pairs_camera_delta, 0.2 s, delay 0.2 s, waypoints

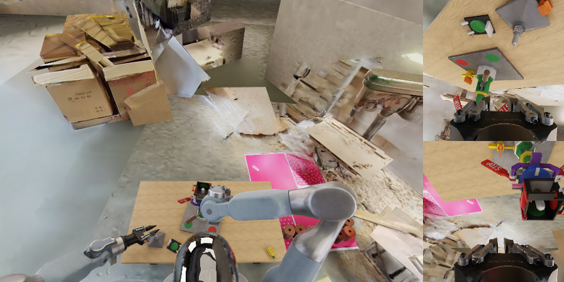R 47 217 1009, 12 -3 99, -98 -14 12, 12. L -293 462 1118, 67 -8 74, -70 -41 59, 29. Camera 1676, 2 -68 -74

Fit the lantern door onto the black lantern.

R: position x=+34 y=-9 z=-31 rotation rx=+0.0 ry=-0.1 rz=-0.2 grip=+1 | L: position x=+15 y=+48 z=+20 rotation rx=-4.1 ry=-7.9 rz=-1.2 grip=-1
